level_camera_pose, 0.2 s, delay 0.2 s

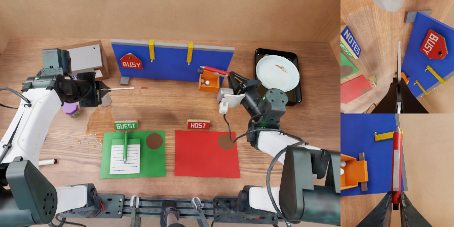R 212 593 435, -41 5 91, 14 -98 12, 12. L -208 610 395, 44 76 49, -4 -52 85, 5. Camera 799, 1 89 45, 100 -1 0
R553648359459505591514402512012 L448653349544576549496448585005

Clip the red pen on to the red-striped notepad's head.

R534638369434490575482406472000 L468645355551583524493476597000
